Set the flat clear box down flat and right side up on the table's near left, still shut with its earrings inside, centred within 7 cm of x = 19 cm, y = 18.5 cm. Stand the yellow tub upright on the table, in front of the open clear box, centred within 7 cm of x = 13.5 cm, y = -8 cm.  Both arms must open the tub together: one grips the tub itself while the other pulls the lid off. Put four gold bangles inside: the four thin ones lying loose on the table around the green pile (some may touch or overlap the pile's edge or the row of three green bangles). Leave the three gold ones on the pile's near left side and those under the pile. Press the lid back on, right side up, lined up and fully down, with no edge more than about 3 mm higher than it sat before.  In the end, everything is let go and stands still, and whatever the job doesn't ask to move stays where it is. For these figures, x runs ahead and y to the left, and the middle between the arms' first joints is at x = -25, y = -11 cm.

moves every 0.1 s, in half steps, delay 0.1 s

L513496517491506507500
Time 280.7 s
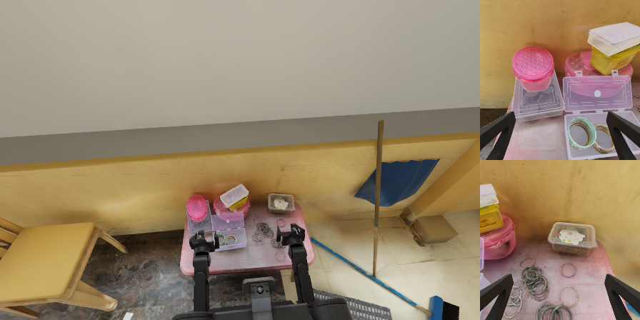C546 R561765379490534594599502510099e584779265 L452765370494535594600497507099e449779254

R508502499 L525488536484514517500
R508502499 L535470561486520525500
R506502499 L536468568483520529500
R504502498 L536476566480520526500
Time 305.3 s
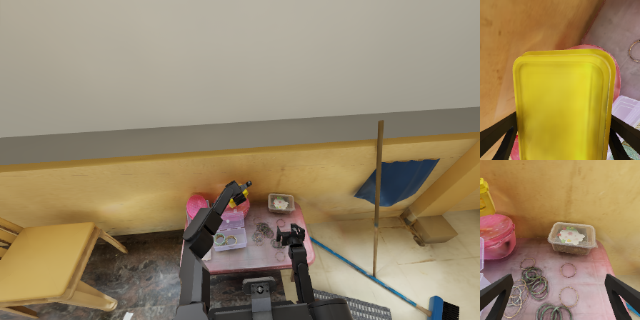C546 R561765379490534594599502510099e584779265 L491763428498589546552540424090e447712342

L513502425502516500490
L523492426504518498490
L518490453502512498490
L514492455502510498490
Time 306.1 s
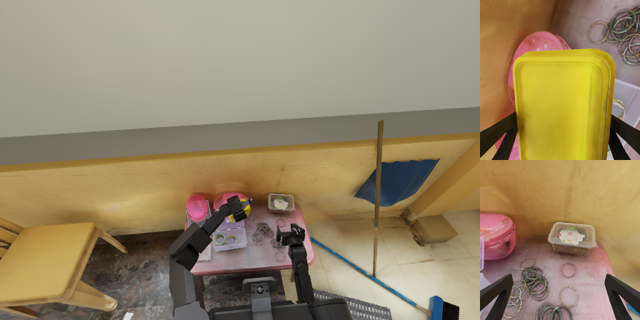C546 R561765379490534594599502510099e584779265 L495764403505589545540540417090e431725332

L511498441502512500490e469498485
L511502425500514500490e460498480
L503510444499512506490
R496504496500494500500 L511510443500512502490
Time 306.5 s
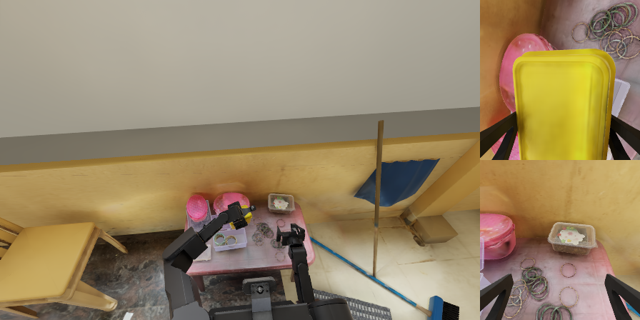C546 R561765379490534594599502510099e584779265 L496763393508589546535540415090e426727328

R493510489500486500500 L512514433500512502490
R495516484498484498500 L511520419500514502490e472502481
R503516484496490496500 L507518440500512504490e477488492
R499514486498488498500 L505520442500514504490
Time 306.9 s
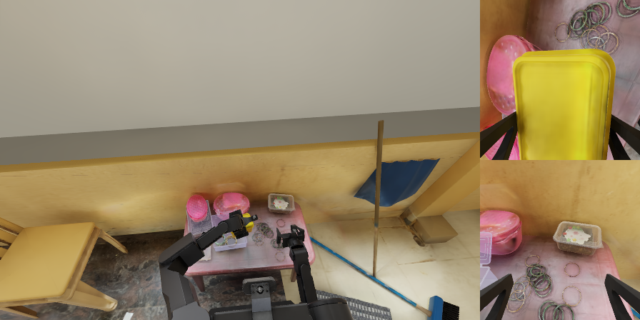C546 R560766378483534593599502517099e588778263 L498766380511589544530539413090e422729325

R495514486498486500500 L509518443502512502490
R502520482496484498500 L508526428502514502490
R501516486498488498500 L507532440500510504490e487498491
R505518486498490496500 L505538448500510504490e488494495
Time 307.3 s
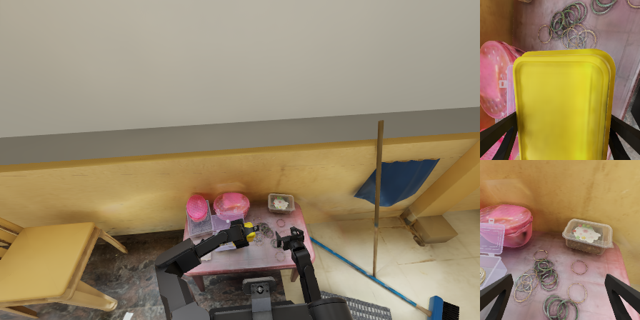C546 R558767375474534590596502527099e593776261 L500770369515589543524539411090e419730322

R497522484496486498500 L502540454503512506490
R500526480496484498500 L503546448504512504490
R503522488496490498500 L504542454498508502490
R501522486496488498500 L502550460498508504490
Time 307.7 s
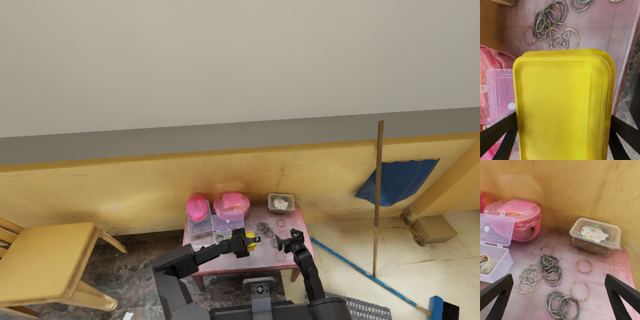C546 R557769372466534588593501536099e599774260 L502777360516589543517540410090e417732320

R495522484496484498500 L501552470502508502490e497510492
R502526482496484496500 L497564462498508504490e497512490
R496530480496480498500 L493578469497506506490
R494532477494478497500 L495580488
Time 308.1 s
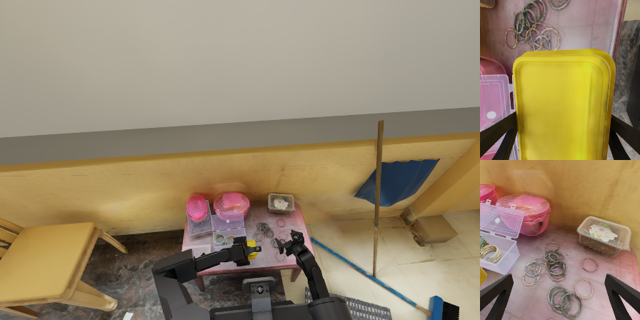C546 R556771370457534583589500546099e604772259 L504786354520589542513540409090e417735317

R497530484494484497500 L490562497499500506490
R494532481494482497500 L490566501499500506490
R486534477494476497500 L495570508
R490538475494474495500 L491574505497498506490
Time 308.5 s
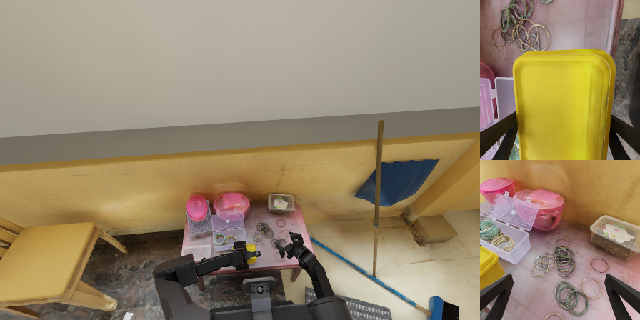C546 R554774366446535576581499558099e610769259 L503796353520588543512541410090e418739315

R490538475494474497500 L496562504497500506490
R488540477494472495500 L501542514
R488538481496472496500 L499536516
R489534487496474498500 L497528508
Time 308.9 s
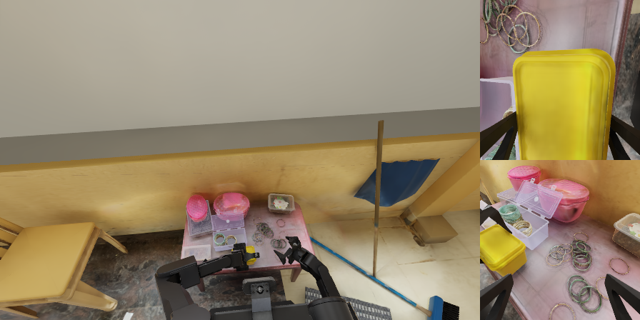C546 R551781360432538563568499573099e617765262 L502806355519589542513540409090e420741314

R489528493498474498500 L498518500
R486526495498474498500 L502510498500502504514
R486532495496474496500 L504508498500502504512
R486532495498474496500 L504500500500502502511
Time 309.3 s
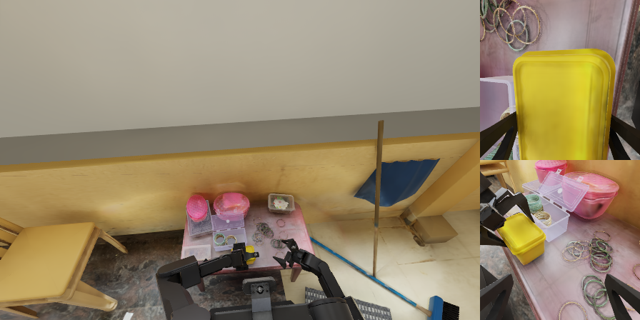C546 R547786356422539548552500585099e622762267 L502807356519589542513540409093e420742314

R486532497499474494500 L504490500
R488534497499474494500 L501470494
R486534499500474496500 L503454488
R495522506498486496500 L507458495
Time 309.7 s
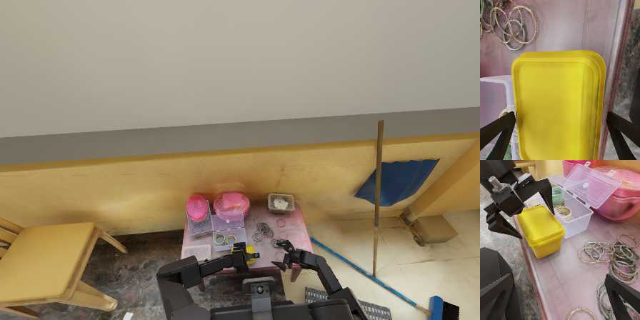C546 R543792353414540532534499594099e623760275 L502806354517590541512539409099e420742315

R495522506499488494500 L502462500501504492500e483492492
R490520501500482498500 L496462502499502490500e477490490
R490522505500484496500 L494462501499500490500
R493520507498486496500 L500480496495504488500
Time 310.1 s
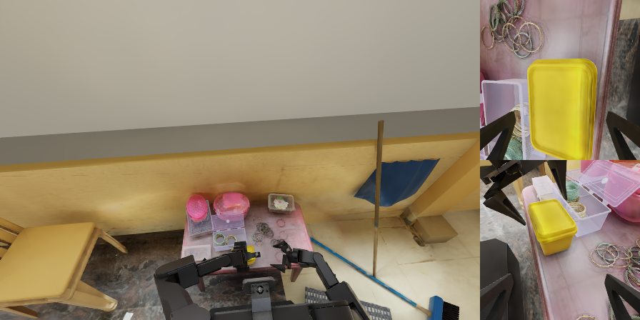C546 R541796352412541522524500597099e622760281 L503799353523589539512538408099e418741314

R490518503498486498500 L504488502495506484500
R491516507500488498500 L495492510497502486500
R491512507500490498500 L489496509497500490500
R490508505500492498500 L489496509
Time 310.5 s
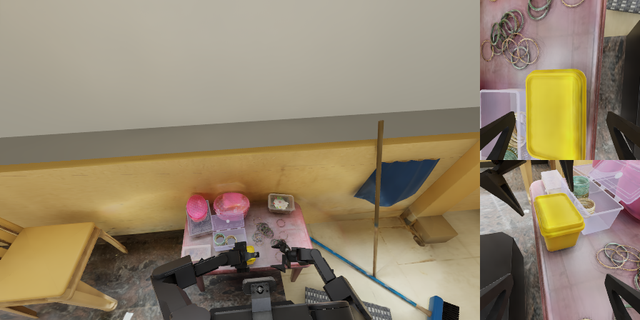C546 R540799351411543513515500599099e621759285 L506797351535587535512533406099e416739313

R491504505 L493498509495504488500
R495500508 L499496510490506475500
R495500508 L488498517490504475500
R495500508 L486500521492502479500
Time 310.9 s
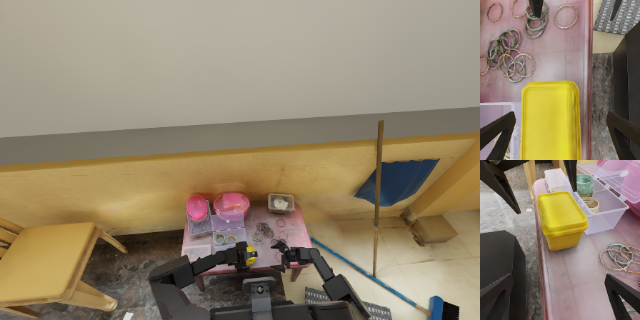C546 R539800351411543511513500599099e621759287 L509796350550582528511526404099e414739311

R495498508 L484502519497500490500
R495498506 L484502517
L487500513
L489500513
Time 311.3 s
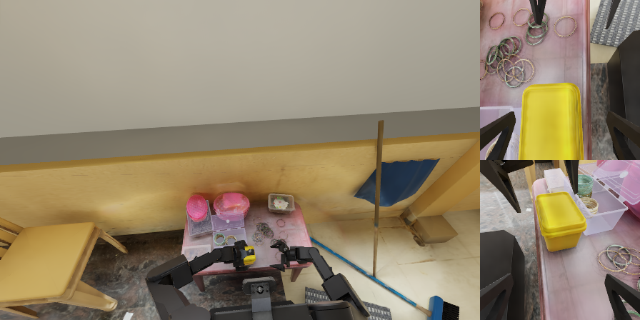C546 R539800352411543511512500599099e621759288 L508796351557579524511522403099e412738310

L489500513
L489500511
L491498509
L493498507
